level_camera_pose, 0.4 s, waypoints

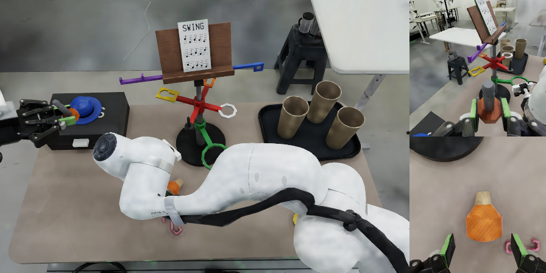R -143 909 387, 25 96 12, 68 -9 -73, 84. L -336 592 442, 81 31 50, 52 0 -85, 34. Camera 982, -1 84 54, 100 1 0
R464727347525596512568491427084 L416648360581531550552500415034

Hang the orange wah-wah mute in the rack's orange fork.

R468738348517597520568503427083 L416648360581531550552500415000
